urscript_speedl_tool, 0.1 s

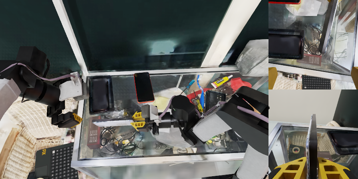R -1 630 242, -98 19 3, 1 -11 99, 11. L -183 530 260, 52 85 12, 20 1 -98, 93. Camera 715, 0 86 52, 100 0 0

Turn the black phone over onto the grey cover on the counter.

speedl(in_tool([-0.037, -0.023, 0.000, 0.08, -0.07, -1.91]), a=5) # right
rq_move(255) # right
speedl(in_tool([0.005, 0.007, 0.004, 0.00, 0.00, 0.00]), a=5) # left
rq_move(0) # left
